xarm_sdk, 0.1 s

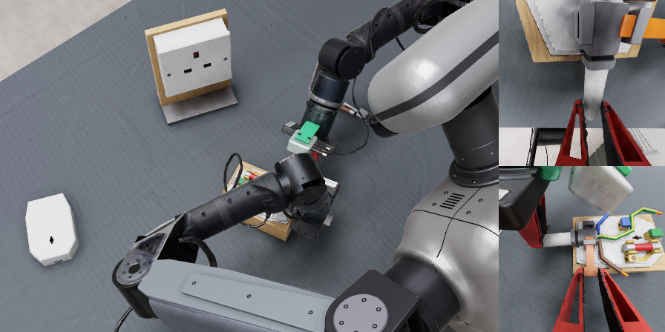R 325 6 84, -23 65 -73, 94 33 0, 14. L 237 32 70, -3 -30 -95, 35 -90 27, 19. Camera -28 461 1132, 36 -33 -87, -68 -73 0
right.set_servo_cartesian([325.1, 5.6, 84.0, -179.7, -43.4, 109.3])
right.set_gripper_position(124)
left.set_servo_cartesian([236.8, 32.1, 69.7, 164.3, 7.6, 19.2])
left.set_gripper_position(166)

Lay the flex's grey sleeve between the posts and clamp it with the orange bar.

right.set_servo_cartesian([313.4, 26.7, 87.7, -179.9, -45.8, 110.4])
right.set_gripper_position(0)
left.set_servo_cartesian([236.0, 28.8, 69.7, 163.4, 7.8, 18.6])
left.set_gripper_position(0)
